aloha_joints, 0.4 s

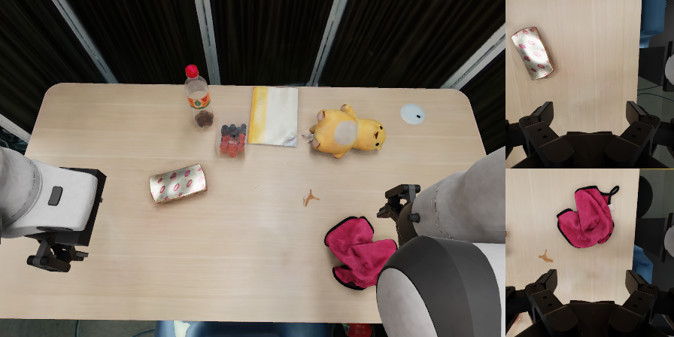R joints 1 -41 0 -155 1 113 45, 324 -244 303, -1 1 -100, -100 0 1, 81. L joints 1 -40 0 -154 1 113 46, 331 256 305, -1 2 -100, -100 2 1, 85. Camera 253 -19 788, 37 1 -93, 3 -100 1
[0.014, -0.695, -0.004, -2.687, 0.018, 1.977, 0.804, 1.00, 0.014, -0.715, -0.003, -2.704, 0.015, 1.976, 0.787, 0.95]

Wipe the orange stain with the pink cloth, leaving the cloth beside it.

[0.014, -0.695, -0.004, -2.687, 0.018, 1.977, 0.804, 1.00, 0.017, -0.634, -0.002, -2.816, 0.006, 2.175, 0.765, 0.23]
